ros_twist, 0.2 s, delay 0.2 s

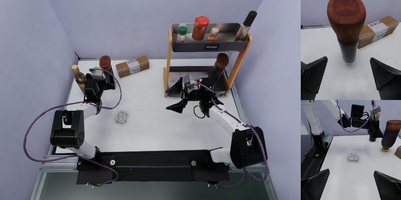R 266 -71 239, 1 100 -1, 100 -1 -3, 94. L 460 288 159, 99 -8 -12, -8 -100 0, 95. Camera -161 19 949, 51 0 -86, 0 -100 0

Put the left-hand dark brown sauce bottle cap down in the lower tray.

right_twist: {linear: {x: 0.000, y: 0.000, z: 0.000}, angular: {x: 0.00, y: 0.00, z: 0.00}}
right_gripper: {position: 0.095}
left_twist: {linear: {x: 0.068, y: -0.003, z: -0.019}, angular: {x: 0.00, y: 0.02, z: 0.01}}
left_gripper: {position: 0.095}
